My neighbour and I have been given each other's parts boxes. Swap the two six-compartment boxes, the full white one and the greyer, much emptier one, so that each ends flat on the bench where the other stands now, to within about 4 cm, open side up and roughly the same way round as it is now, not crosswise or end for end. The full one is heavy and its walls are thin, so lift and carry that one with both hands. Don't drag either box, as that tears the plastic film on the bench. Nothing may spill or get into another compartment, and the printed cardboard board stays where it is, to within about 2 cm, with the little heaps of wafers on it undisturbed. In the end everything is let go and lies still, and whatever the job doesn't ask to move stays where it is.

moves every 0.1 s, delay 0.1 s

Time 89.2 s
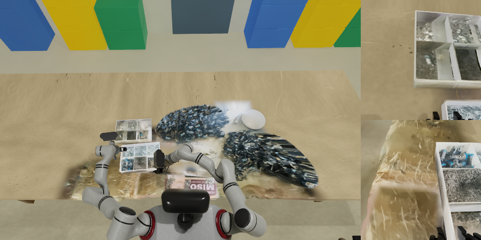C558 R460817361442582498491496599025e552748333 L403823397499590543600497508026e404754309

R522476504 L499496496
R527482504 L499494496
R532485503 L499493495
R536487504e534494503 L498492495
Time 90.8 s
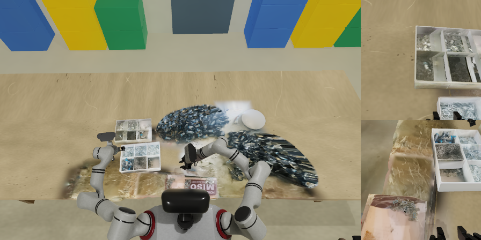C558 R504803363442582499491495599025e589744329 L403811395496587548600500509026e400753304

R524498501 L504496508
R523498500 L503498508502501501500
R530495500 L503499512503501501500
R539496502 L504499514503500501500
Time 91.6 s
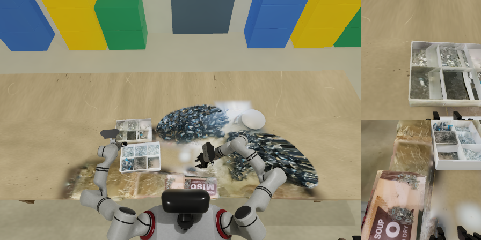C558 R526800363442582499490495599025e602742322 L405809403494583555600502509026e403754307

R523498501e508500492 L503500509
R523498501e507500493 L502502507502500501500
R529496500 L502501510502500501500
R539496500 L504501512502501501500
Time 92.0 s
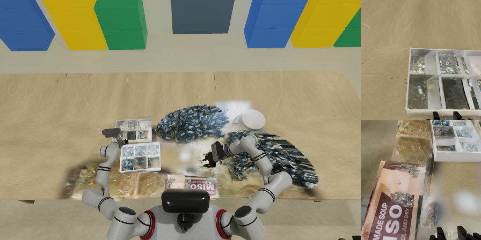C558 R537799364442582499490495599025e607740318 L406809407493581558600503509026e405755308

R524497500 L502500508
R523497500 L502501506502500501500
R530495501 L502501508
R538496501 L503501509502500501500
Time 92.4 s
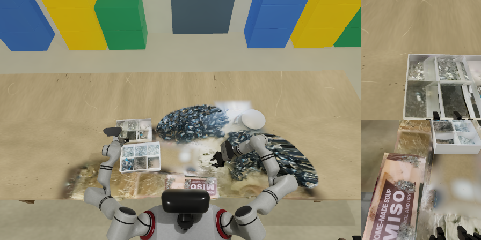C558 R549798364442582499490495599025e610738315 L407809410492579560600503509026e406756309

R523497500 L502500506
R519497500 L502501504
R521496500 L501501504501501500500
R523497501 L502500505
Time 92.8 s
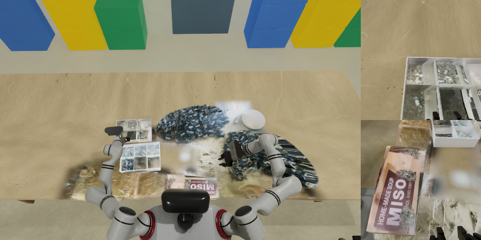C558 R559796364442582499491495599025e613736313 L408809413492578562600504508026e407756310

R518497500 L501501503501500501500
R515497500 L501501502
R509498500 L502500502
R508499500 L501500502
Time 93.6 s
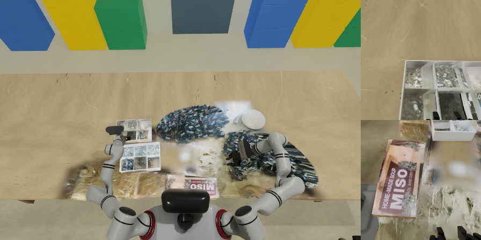C558 R568796364442582499491496600025e614733313 L408809415491577563600505509026e408756311

R506497500
R504498500
R501498501
hold
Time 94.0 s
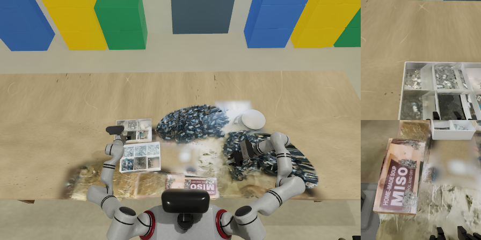C558 R570795364443582499491496600025e614733313 L409809415491577564600504509026e408757311

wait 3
L499504504
L498508509
L499514516
L500516521
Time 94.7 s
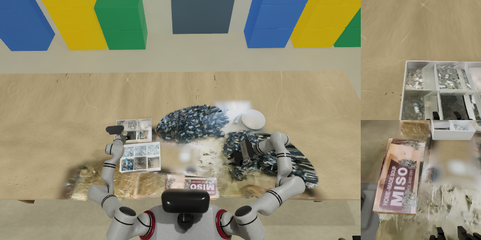C558 R569795364443582499491495599025e614733313 L407813418490577563599505509026e410756313

L501511515
L502508512
L501510512
L501511510
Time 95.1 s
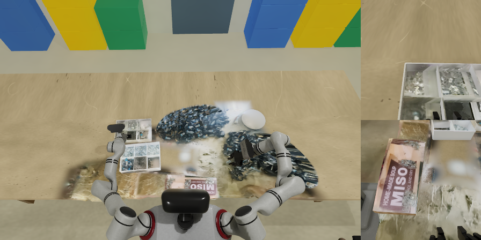C558 R569795364443582499491495599025e614733313 L406819423490577563599505509026e413755317

L502506510
L502505508
L502502506
L502502505
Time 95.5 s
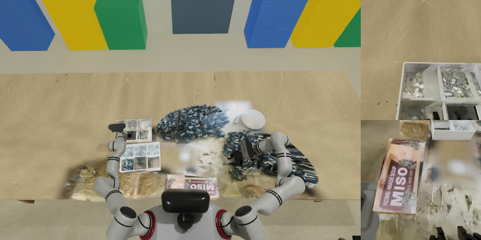C558 R569795364443582499491495599025e614733313 L406822426491577563599505509026e416754320

L501503505
L501504505
L501504506
L502502505
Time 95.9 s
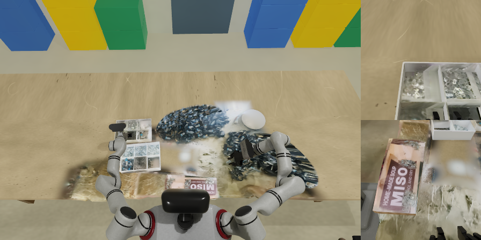C558 R569795364443582499491495599025e614733313 L406824428490577563599505509026e417753322

L503500503
L502499502
hold
L501498502
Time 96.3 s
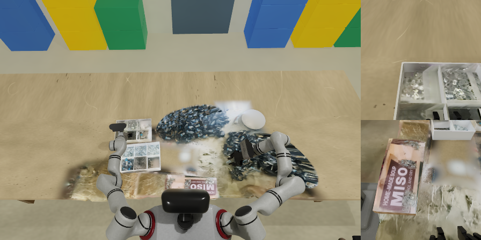C558 R569795364443582499491495599025e614733313 L406824428491577563599505509026e418753323

L501498502
hold
hold
hold
L500500500500500500474
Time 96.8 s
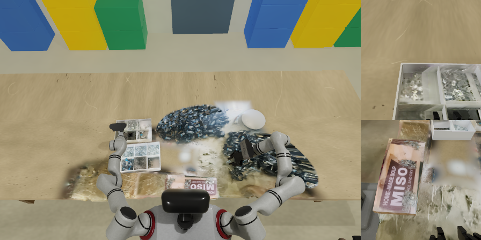C558 R569795364443582499491495599025e614733313 L407824428491577563600505509026e418753323

L500500500500500500474
L500500500500500500486
hold
hold
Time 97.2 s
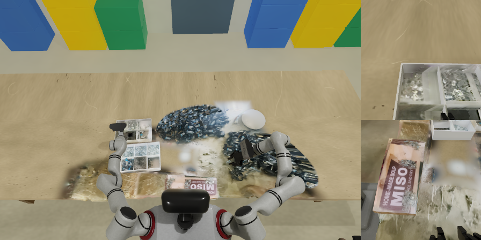C558 R569795364443582499491495599025e614733313 L407824428491577563600505509002e418753323

hold
L500494500
L500489500
L499479501
L498472500
L497469501
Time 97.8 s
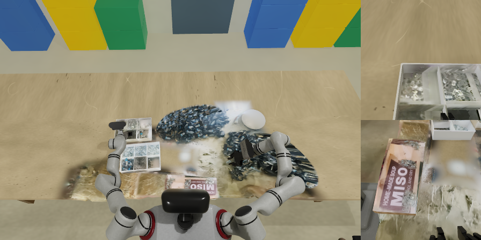C558 R569795364443582499491495599025e614733313 L407817428491577563600504508002e416751322

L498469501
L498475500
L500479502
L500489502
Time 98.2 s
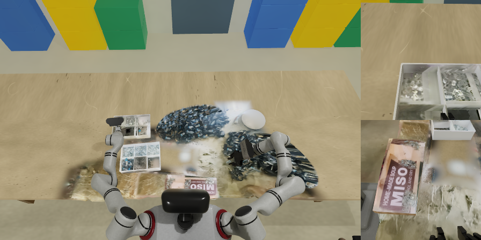C558 R569795364443582499491495599025e614733313 L406807428491577563600505509000e413749323

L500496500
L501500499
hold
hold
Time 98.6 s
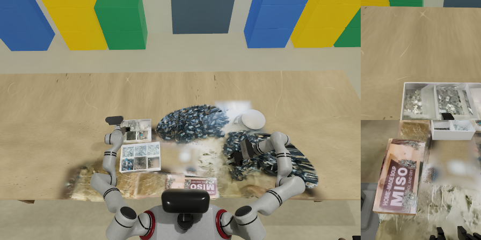C558 R569795364443582499491495599025e614733313 L407806429491577563600504509000e413748323

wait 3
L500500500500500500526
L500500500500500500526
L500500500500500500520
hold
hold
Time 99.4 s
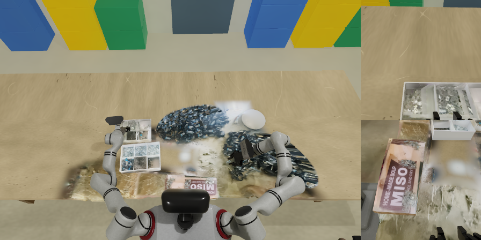C558 R569795364443582499491495599025e614733313 L407806429491577563600504509026e413748322

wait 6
L499509497
L499517495
L499525494
L499525497
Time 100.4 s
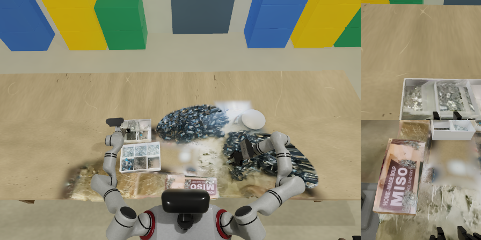C558 R569795364443582499491495599025e614733313 L407811427491577564600504509026e413750321

L499523497
L499518498
L499514499
L499511500
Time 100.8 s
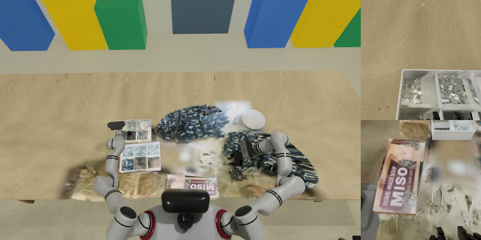C558 R569795364443582499491495599025e614733313 L406818427491577564600504509026e415753321

L499509501
L500508502
L502506503
L502506503
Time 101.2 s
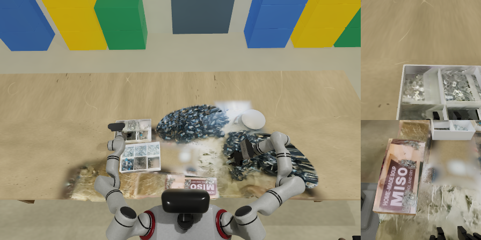C558 R569795364443582499491495599025e614733313 L405822427491577563599505509026e416753321

L501507503
L501505503
L502501502
L502499501
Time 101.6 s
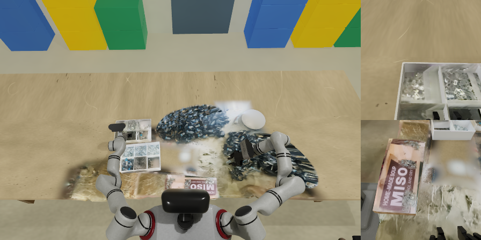C558 R569795364443582499491495599025e614733313 L405824428491577563599505509026e417753322

hold
hold
hold
hold
L499501500500500500475
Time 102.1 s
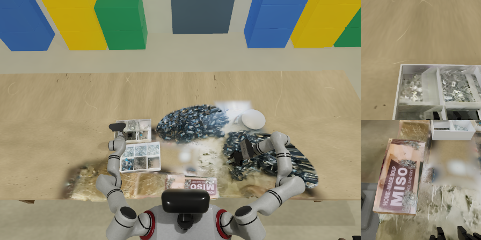C558 R569795364443582499491495599025e614733313 L406823428491577564600504509026e417753322

L499500500500500500475
L500500500500500500486
hold
hold
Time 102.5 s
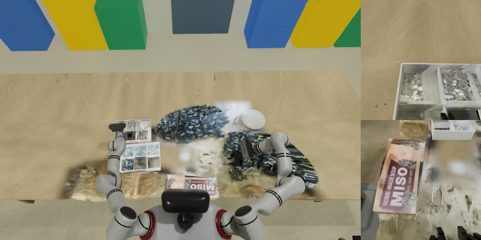C558 R569795364443582499491495599025e614733313 L406824428491577563600505509002e417753322

hold
L500494501
L500489501
L499478501
L499471501
L498468502
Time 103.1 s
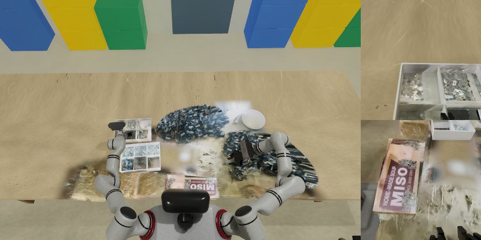C558 R569795364443582499491495599025e614733313 L407817427491577563600504508002e415752322

L498468501
L498474501
L499479503
L500488502
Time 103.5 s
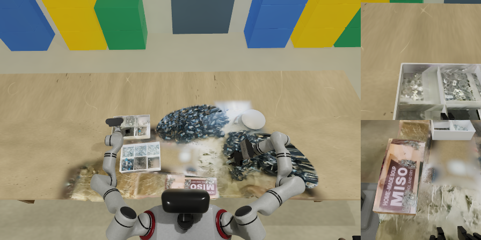C558 R569795364443582499491495599025e614733313 L406808427491578562600505509002e413749322

L501493503
L501497502
L500497502
L500497502
L500497502
L500497502
L500498502
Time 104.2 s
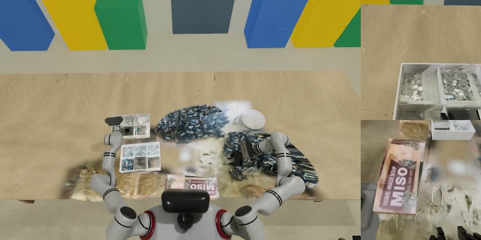C558 R569795364443582499491495599025e614733313 L406806427491577563600505509002e412748322

hold
hold
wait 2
L506500497
L512500495
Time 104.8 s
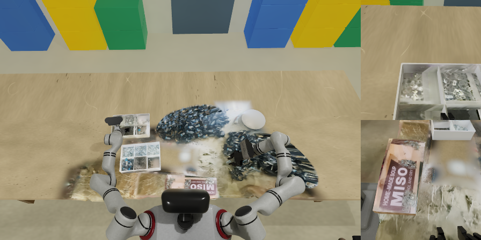C558 R569795364443582499491495599025e614733313 L406805428491577564599504509002e412749321

L522502488
L528504482499501501499
L531505481
L531505481499502501499
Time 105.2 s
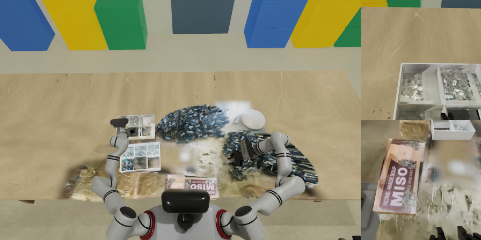C558 R569795364443582499491495599025e614733313 L418805423491576564600504508002e413753319

L529504483
L529504483
L530504482499501500499
L529503483
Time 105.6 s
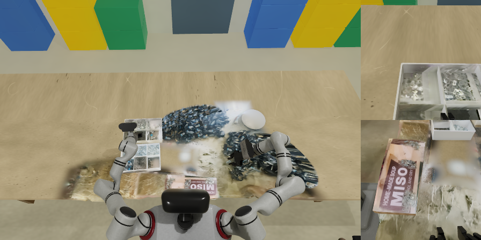C558 R569795364443582499491495599025e614733313 L431805416493576564600505506002e416758317

L529503483499502500499
L530503483
L530503484500501500499
L530502484500502501499
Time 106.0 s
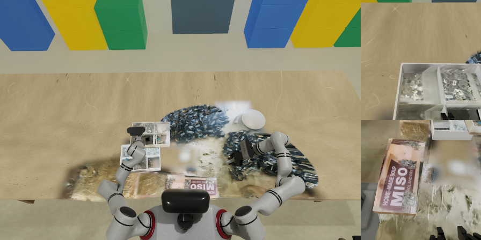C558 R569795364443582499491495599025e614733313 L443805410494576564600504504002e420761316

L531502483
L530502484
L532500484500502500499e507499506
L533500484e505496507
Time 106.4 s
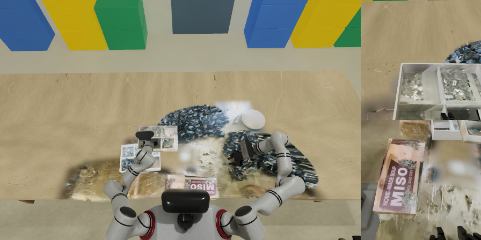C558 R569795364443582499491495599025e614733313 L456806403495576564600504502002e425764316

L529500485500502501499
L530500485500502501499
L532500484
L532500485500502500499e511493512
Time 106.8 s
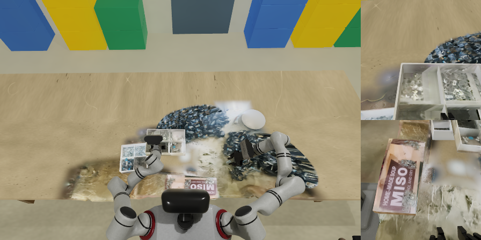C558 R569795364443582499491495599025e614733313 L468806396496577564600505500002e429763319

L531499485e509490514
L530499485500503502499
L530499485
L532500484
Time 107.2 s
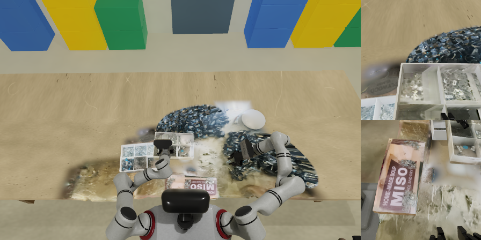C558 R569795364443582499491495599025e614733313 L481806390498577564600505497002e435761323

L532501484500501500499e520491511
L531501485e517488513
L526509487
L523518488
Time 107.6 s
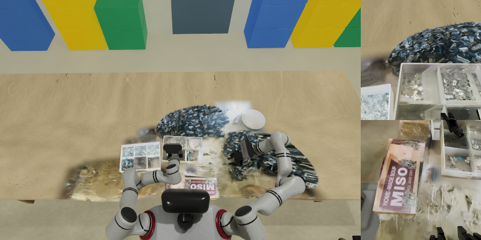C558 R569795364443582499491495599025e614733313 L493807384498577564600505497002e444759326

L522521487e514500501
L514520493e506496504
L506518498
L500516500
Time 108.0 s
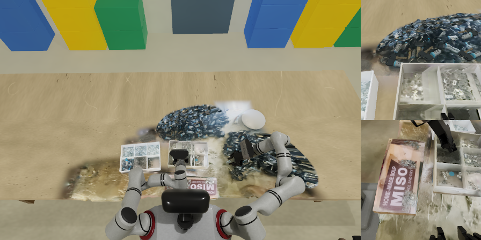C558 R569795364443582499491495599025e614733313 L499816381499577564600505496002e448759326

L501514499
L500512498e498491507
L500507499e497486512
L498504502
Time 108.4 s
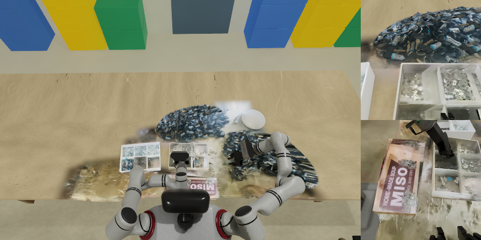C558 R569795364443582499491495599025e614733313 L500821380499577564600504497002e448759327

L499505502
L498507500
L498508500e499489508
L499508499e500485511
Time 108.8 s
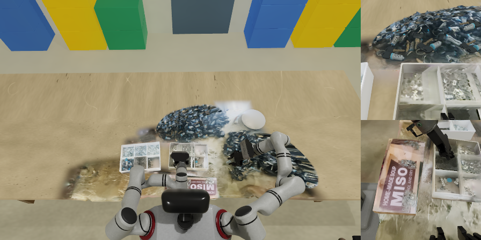C558 R569795364443582499491495599025e614733313 L500823380499577564600504497002e448756328

L499502502
L499500502
L498500501
L498500501
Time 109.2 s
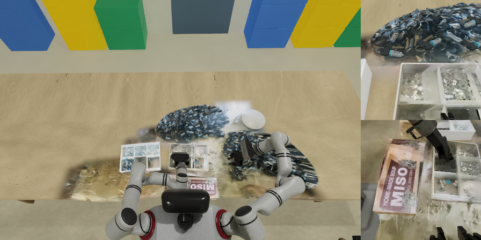C558 R569795364443582499491495599025e614733313 L500824381499577564600505496002e448754330

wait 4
L499500500500501500525
L499500500500501500525
L499501499500500500518
L500501498
L500501498
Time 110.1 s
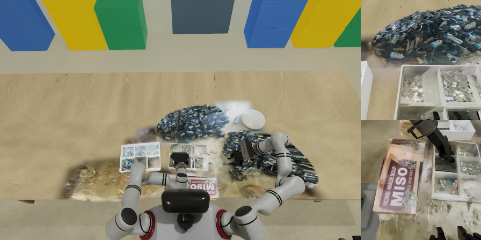C558 R569795364443582499491495599025e614733313 L500824381499576565600505496026e448753331

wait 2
L500493494
L500487489
L501474479498500500500
L500463472496500500500e507479512
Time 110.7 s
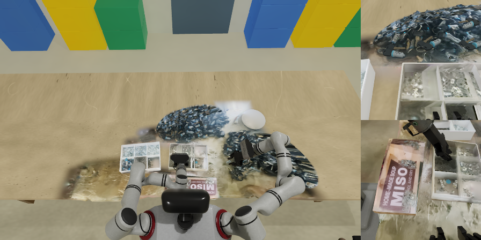C558 R569795364443582499491495599025e614733313 L499819375499578563600505496026e447751332

L486458484495500500500e491473515
L469457499494500501500
L458462512493498501500
L458469516493499500500
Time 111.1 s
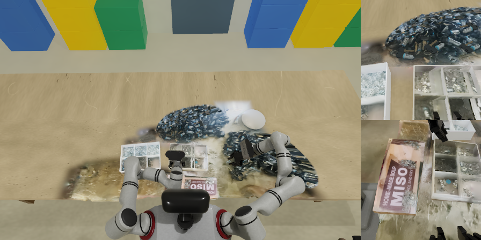C558 R569795364443582499491495599025e614733313 L490802372499583555600505495026e441742336

L466478514495498500500
L477485510496498500500
L490493505
L496497503
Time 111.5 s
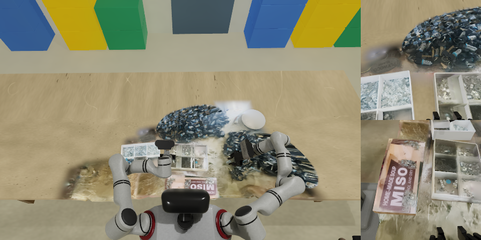C558 R569795364443582499491495599025e614733313 L479795377497586550600506497026e431736337

L500500499
hold
hold
hold
